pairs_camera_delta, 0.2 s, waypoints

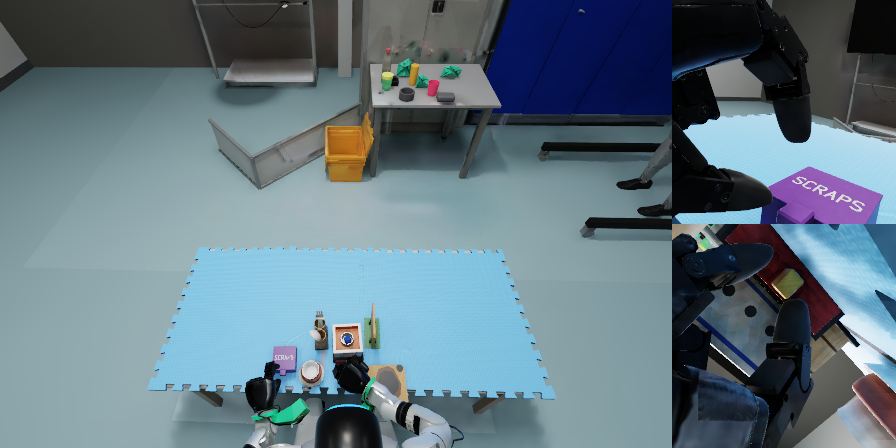R 46 474 1094, 1 -11 99, -99 -15 -1, 28, tips -3 64 134, -3 100 132, -43 38 56. L -186 473 1028, 5 -6 100, 6 100 6, 33, tips 10 -66 133, 8 -103 134, -38 -38 67. Camera 1182, -3 -64 -77

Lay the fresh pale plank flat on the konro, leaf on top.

R: position x=+5 y=+2 z=-41 rotation rx=-12.3 ry=+0.1 rz=+10.5 grip=+6 thumb thumb_x=+0 thumb_y=+1 thumb_z=+0 index index_x=+0 index_y=+0 index_z=+0 | L: position x=+66 y=-24 z=-11 rotation rx=+10.8 ry=-0.4 rz=+22.0 grip=-2 thumb thumb_x=+0 thumb_y=-2 thumb_z=+0 index index_x=+0 index_y=+1 index_z=+0
